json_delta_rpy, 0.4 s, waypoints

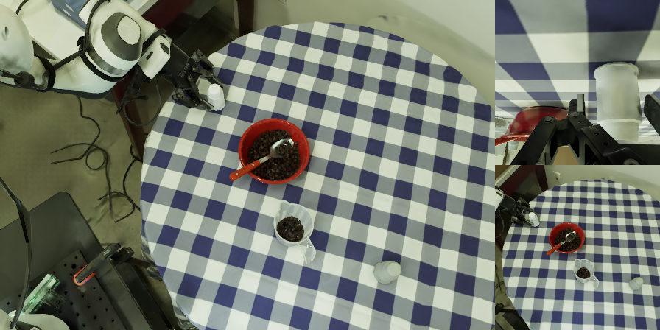R 594 276 37, 40 -60 -69, 83 56 -1, 62. Camera 346 -188 928, 21 29 -93, 80 -60 0

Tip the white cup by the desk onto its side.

{"arm": {"position": {"x": 1.8, "y": 0.9, "z": -5.5}, "rotation": {"roll": 1.5, "pitch": 0.4, "yaw": 0.0}, "grip": 0.04}}
